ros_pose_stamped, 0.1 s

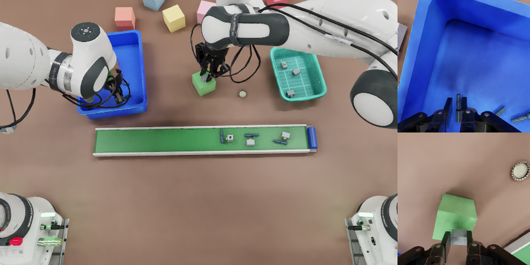R 456 -8 89, -25 26 -93, -73 -68 1, 24. L 410 288 34, 0 1 -100, 90 43 0, 14. Camera -86 0 1038, 34 2 -94, 0 -100 -2
right_pose: {position: {x: 0.4562, y: -0.0079, z: 0.0885}, orientation: {x: -0.902, y: 0.392, z: 0.169, w: 0.069}}
right_gripper: {position: 0.0235}
left_pose: {position: {x: 0.4097, y: 0.2880, z: 0.0343}, orientation: {x: -0.535, y: -0.845, z: -0.002, w: 0.003}}
left_gripper: {position: 0.0137}

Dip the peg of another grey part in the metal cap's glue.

right_pose: {position: {x: 0.4621, y: -0.0047, z: 0.0901}, orientation: {x: -0.905, y: 0.388, z: 0.161, w: 0.068}}
right_gripper: {position: 0.0000}
left_pose: {position: {x: 0.4097, y: 0.2878, z: 0.0343}, orientation: {x: -0.535, y: -0.845, z: -0.002, w: 0.003}}
left_gripper: {position: 0.0140}
